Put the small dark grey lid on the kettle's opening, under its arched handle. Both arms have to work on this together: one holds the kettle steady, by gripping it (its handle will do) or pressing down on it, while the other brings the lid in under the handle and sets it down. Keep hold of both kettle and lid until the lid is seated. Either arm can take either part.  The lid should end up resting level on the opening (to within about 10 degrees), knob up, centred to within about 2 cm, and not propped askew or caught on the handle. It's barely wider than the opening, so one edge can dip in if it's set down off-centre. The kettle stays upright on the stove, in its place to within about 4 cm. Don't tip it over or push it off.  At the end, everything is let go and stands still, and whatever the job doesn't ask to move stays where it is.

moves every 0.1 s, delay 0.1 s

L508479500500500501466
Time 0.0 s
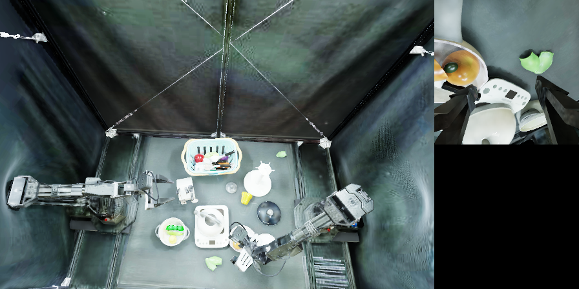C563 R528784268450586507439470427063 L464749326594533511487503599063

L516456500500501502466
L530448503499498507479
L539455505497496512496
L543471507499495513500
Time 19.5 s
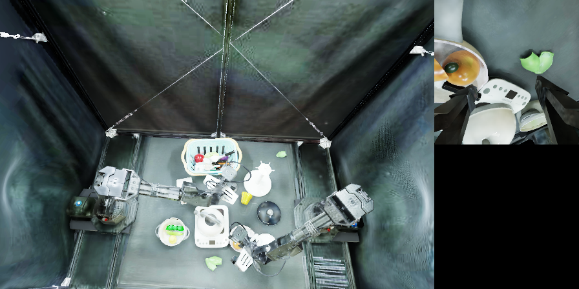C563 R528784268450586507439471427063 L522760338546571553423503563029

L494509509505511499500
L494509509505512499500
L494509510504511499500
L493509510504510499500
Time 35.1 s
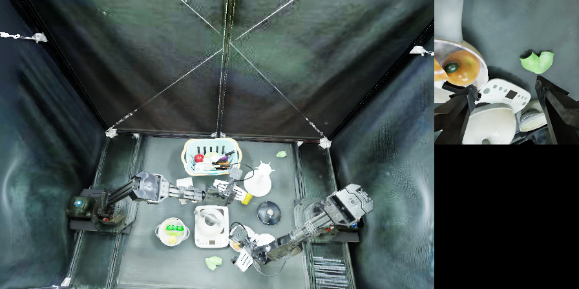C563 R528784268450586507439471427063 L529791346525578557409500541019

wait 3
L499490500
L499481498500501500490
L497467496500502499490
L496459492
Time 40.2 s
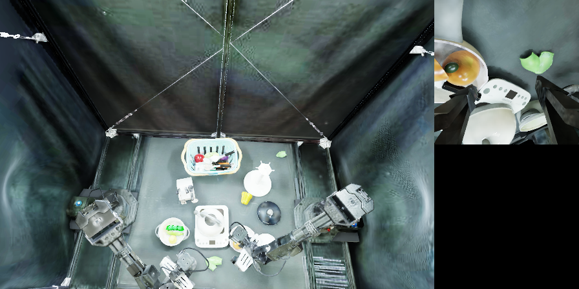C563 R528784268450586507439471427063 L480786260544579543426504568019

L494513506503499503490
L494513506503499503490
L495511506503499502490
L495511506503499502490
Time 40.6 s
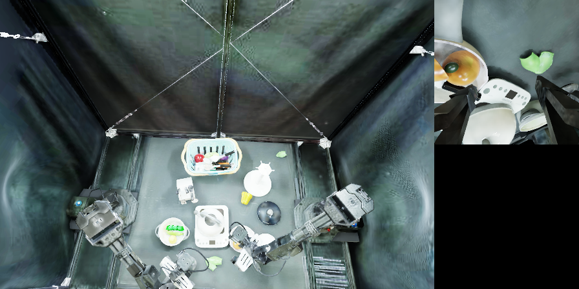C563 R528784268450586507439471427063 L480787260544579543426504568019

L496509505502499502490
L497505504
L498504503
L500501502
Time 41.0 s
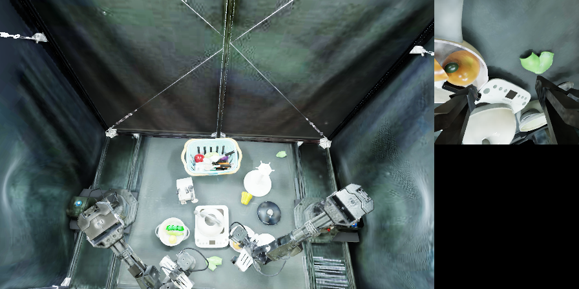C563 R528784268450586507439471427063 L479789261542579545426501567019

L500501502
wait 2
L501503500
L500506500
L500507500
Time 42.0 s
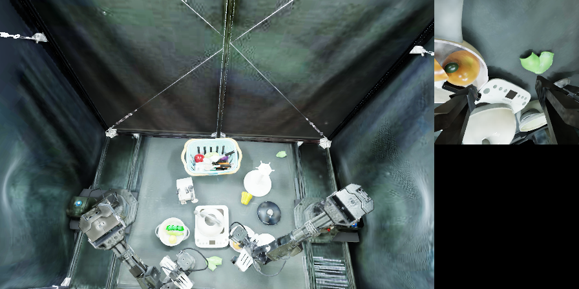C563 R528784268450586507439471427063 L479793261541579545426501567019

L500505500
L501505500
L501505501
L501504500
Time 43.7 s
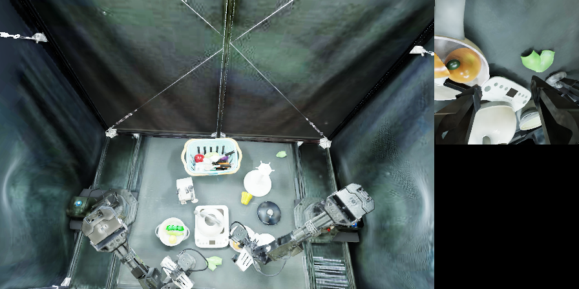C563 R528782269450586509439472426046 L479797261542578546426501567024

R495466520511501506500 L501498499
R496472528516500508500 L501497499
R495479532519499509500 L501493500504500496500
R496486531519499509500 L501488499508500493500
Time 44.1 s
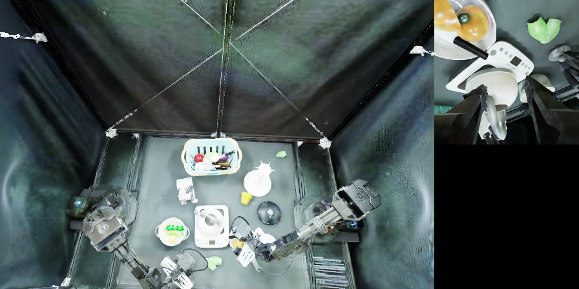C563 R526771277444580522440479423039 L479797261542578546425501567028

R498494522514499506500 L501490497507501493500
R497496518513498507500 L500493495507502493500
R497496516513497507500 L501495496507501493500
R497496516512497507500 L502496497507501493500
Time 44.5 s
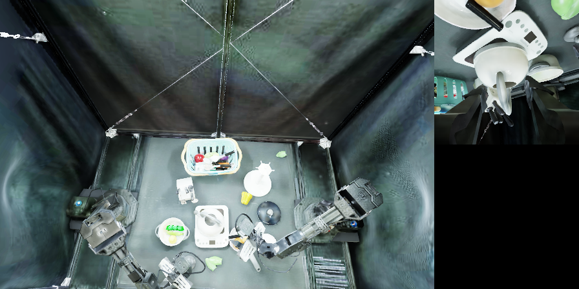C563 R525768285437570534442487420039 L478794262547570553425500566028

R496496513512495508500 L501495496508501493500
R496496511511495508500 L501496496508501493500
R496497508511495507500 L501496495507501493500
R498499507508496505500 L501496495505501494500
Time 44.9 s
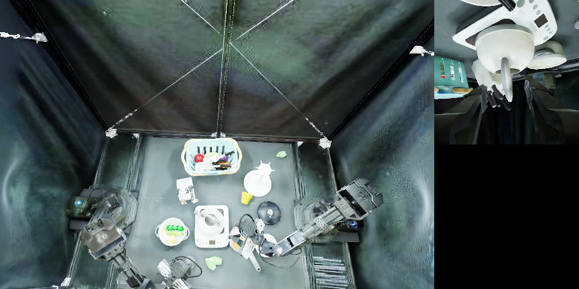C563 R523766289429559540446492416039 L478794262552561559425500566028

R497499504509493507500 L501496496507501493500
R496499502511490509500 L501495496509501491500
R498500501509492506500 L501494496511501490500
R500503500506496502500 L500494495512502489500
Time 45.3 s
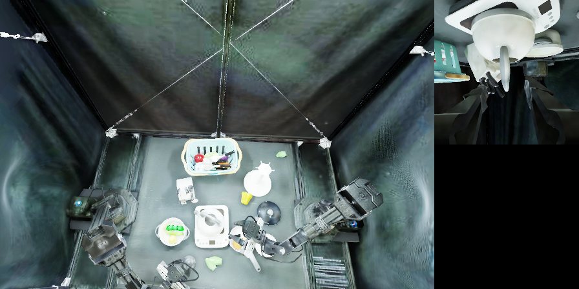C563 R522764291421548539454496411039 L478793262557551565425500566028

R501504501503499500500 L501497495508502492500
R501504502 L501499496503501496500
R501505502 L501499496
R501505502 L501499498
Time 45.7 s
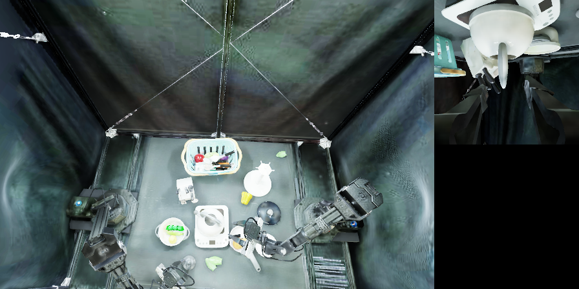C563 R521764290420545538456498410039 L478793261561541568426500567028

R501503502 L501498498
R501502501 L501498498
L501498498
L501498498
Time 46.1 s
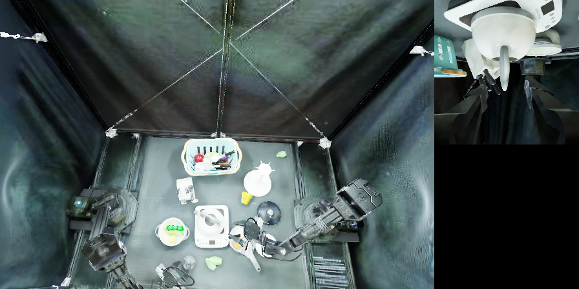C563 R522765291420546539456499410039 L478793261561541568426500567028

L501498498
L501499498
hold
hold
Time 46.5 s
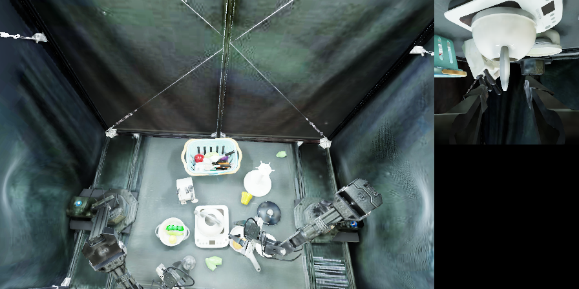C563 R522765291420546539456499410039 L478793260561541568426501567028

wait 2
L500501500
L501504501
L501505501
L501505501
L500504501
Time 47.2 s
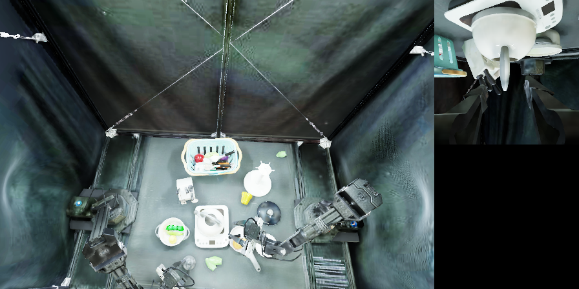C563 R522765291420546539456499410039 L478794260562540568426501567028

L501504501
L500505501
L500505501
L501505500
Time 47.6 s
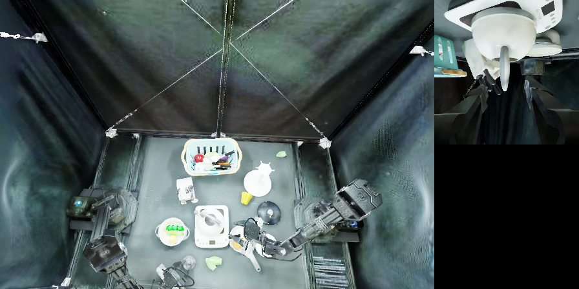C563 R522765291420546539456499410039 L478795260562540568426501567028

L500505500
L500504500
L500500500
hold
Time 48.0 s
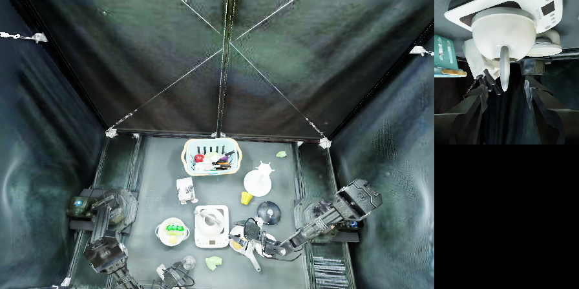C563 R522765291420546539456499410039 L478796260562540568426501567028

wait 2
R492505503 L500500501
R484510507
R478512510500501500500 L500499501500500500493
R476512512 L500499501500500500493
R475510511499502501500 L500500501500500500473
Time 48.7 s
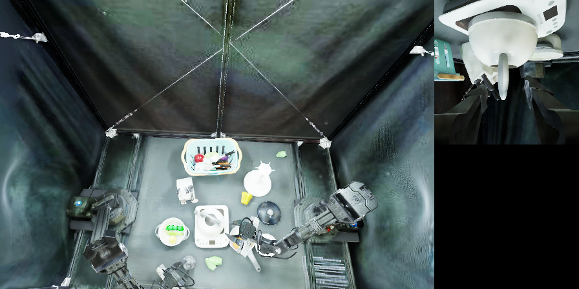C563 R518769292420546539456500410039 L479796260562540567426501567025

R477508509 L500500502501500500477
R482504509 L500500502501500500481
R488501506 L500501502501500500481
R493498503 L500501502501500501481
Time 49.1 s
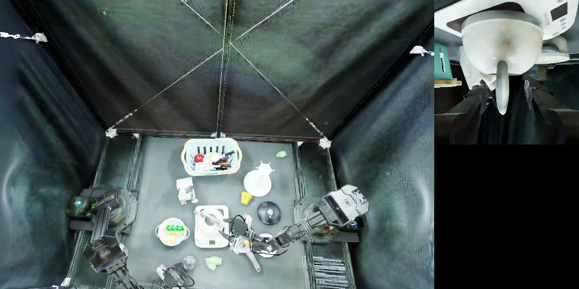C563 R512773295420546539456500410039 L479796260562540567426501567019

R495497502500501501491
R496497503500501501491
R496496502500501501495
R496496502
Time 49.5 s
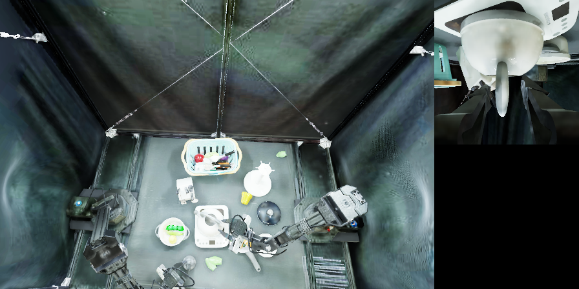C563 R511773295420546539456500410031 L479796260562540567426501567019

R497497503
R498499503
R499500501500501500470 L500498501
R499500500500501500470 L500495500
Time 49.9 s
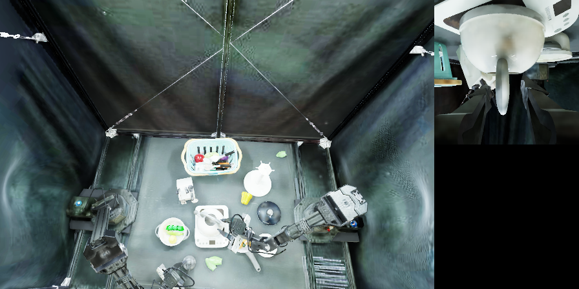C563 R510772296420545540455499411024 L479796260562540567426500568019

R500500499500500500484 L500492500
R500500500500500500486 L500489500
R500501499500499500486 L501487499
R500501499500500500486 L501487499
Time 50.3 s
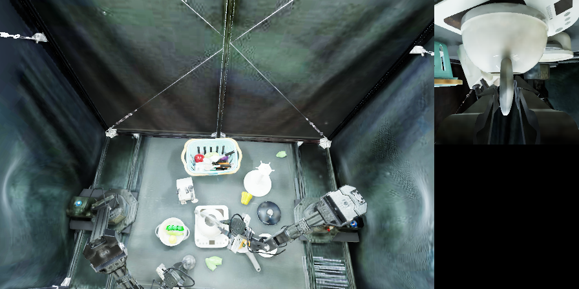C563 R510772296421545541454499411016 L478795261562540568426499568019

R501502499 L500487499
R501502500 L501486499
L501488498
L501491498
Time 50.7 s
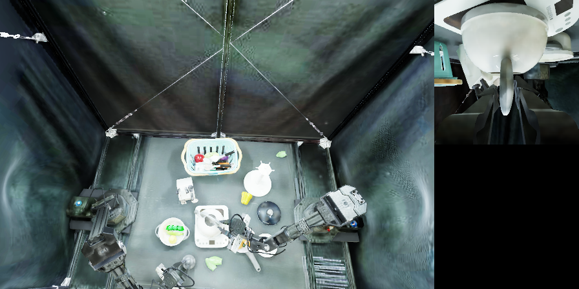C563 R510772296421545541454500411016 L478792261562540568426499568019

L501494499
L501494499
L501494498
L501496498
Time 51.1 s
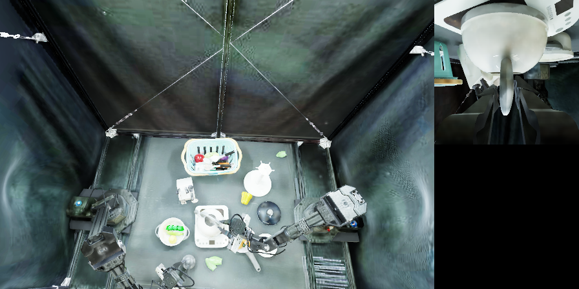C563 R510772296421545541454500411016 L478791261562540568426499568019

L501498499
hold
R501502500
L501499499
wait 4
L501483502
L503467504499501499490
L507458512
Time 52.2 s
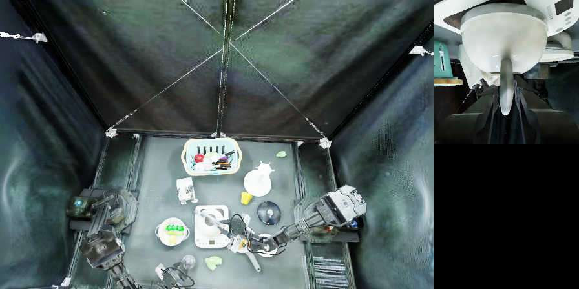C563 R510772296421545541454500411016 L479787260562540567426501568019

L510460521501501500490
L515469531502501501490
L517476535
L513487528
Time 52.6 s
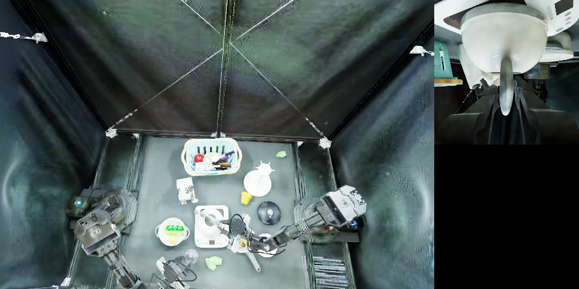C563 R510772296421545541454499411016 L483773266564540566428502569019

L513493527501501500490
L513497527
L514498528
L509500520
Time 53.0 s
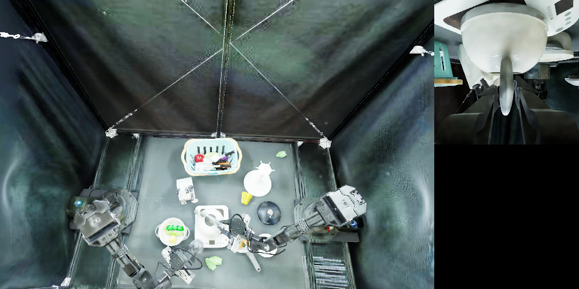C563 R510772296421545541454499411016 L488769275565540565428503570019

L508502516501501502490
L506504515502502502490
L506504515
L506504515
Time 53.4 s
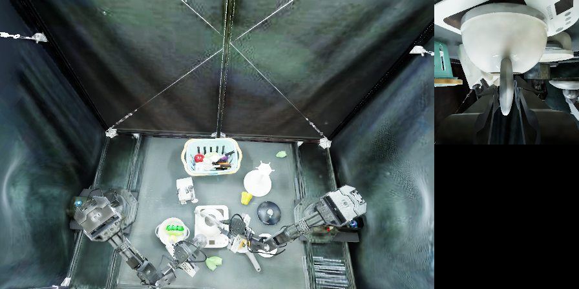C563 R510772296421545541454499411016 L491768280565540564429502571019

L505504513
L504503511
L504504511
L503504510
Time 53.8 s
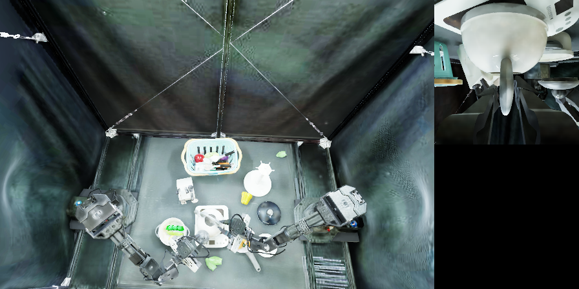C563 R510772296421545541454499411016 L493768283565540564429502571019

L503504510
L501504507
L500504505
L499505503
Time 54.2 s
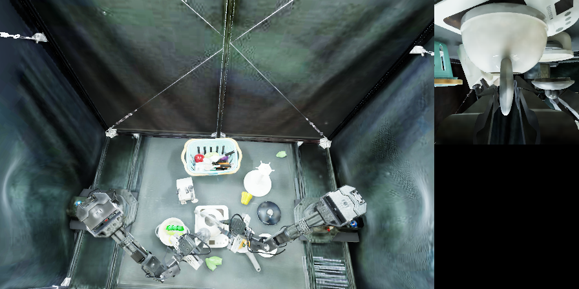C563 R510772296421545541454499411016 L494768285565540564429502571019

L499504503
L499504503
L499504503
L500503502
L499504503
L500502501
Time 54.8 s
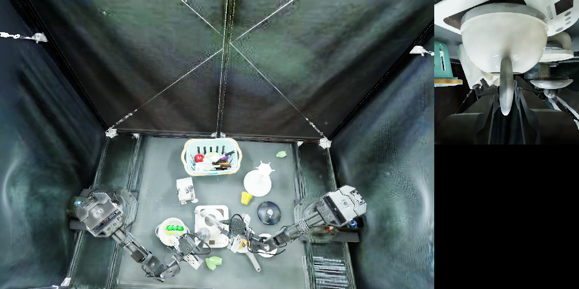C563 R510772296421545541454499411016 L494768286565540565429501571019

L500502501
L500502500
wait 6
L504500510500498500490
L508500519500495500490
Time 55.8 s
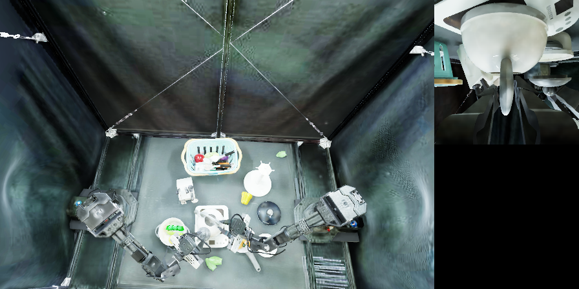C563 R510772296421545541454499411016 L494769286565540565429500571019

L511501525499493500490
L512500524499493499490
L510499515499495499490
L509498511499496499490
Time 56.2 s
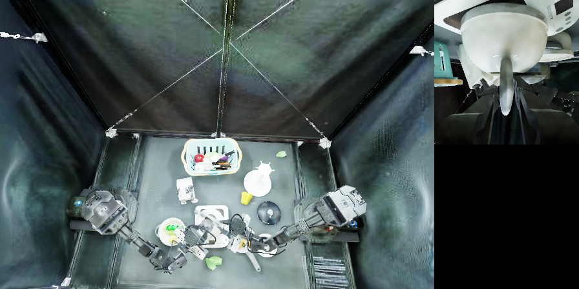C563 R510772296421545541454499411016 L497770295559540570424499565019

L508498508499497499490
L507498508499497499490
L506499506
L506499506499498499490
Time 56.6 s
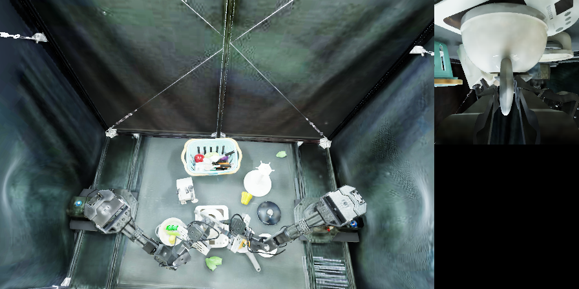C563 R510772296421545541454499411016 L499770299557540572422499562019

L506499504
L505499503
L504499502
L503501500
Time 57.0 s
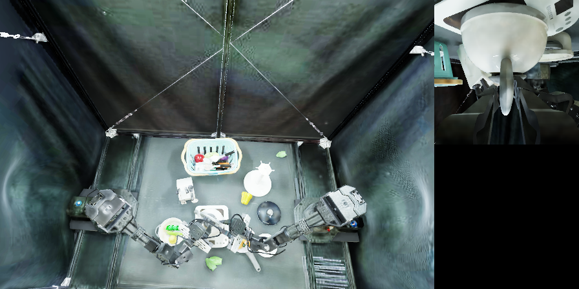C563 R510772296421545541454499411016 L501770301556539573421500561019

L502501499
L502502498
L501504499
L501503498
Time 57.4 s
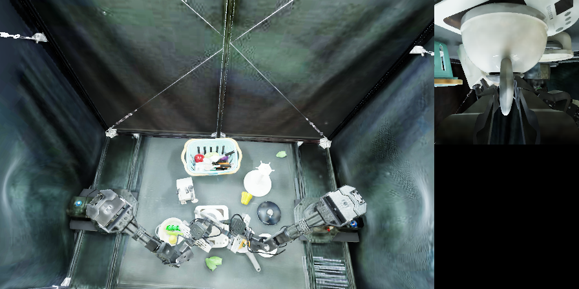C563 R510772296421545541454499411016 L501770301556539573421499562019

L500502498
L501501499
L501501499
L501501499
L501501499
L500501499
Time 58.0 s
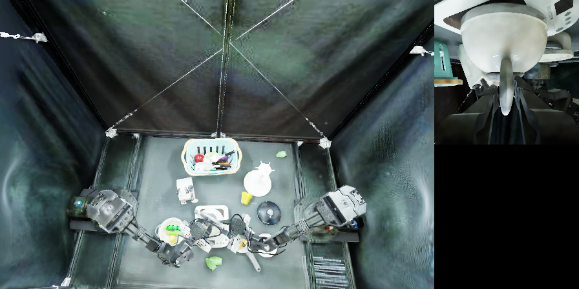C563 R510772296421545541454499411016 L501771301556539573421500561019

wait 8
L500500499500499500514
L500501499500499500512
L500500499500500500509
hold
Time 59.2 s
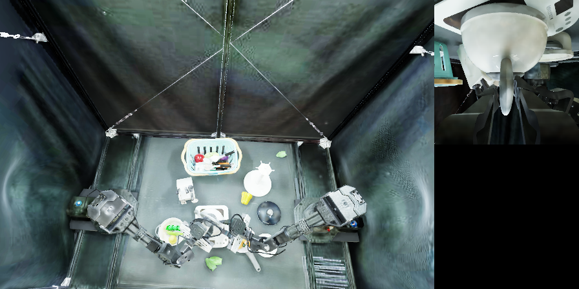C563 R510772296421545541454499411016 L501771301555540573420501560029

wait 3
L499498499
L497498496
L496497494500502500500
R500500501500500500524 L492496489500504500500
R500499500499500500524 L489495484500505500500
R500497500500500501518 L486491478500507499500
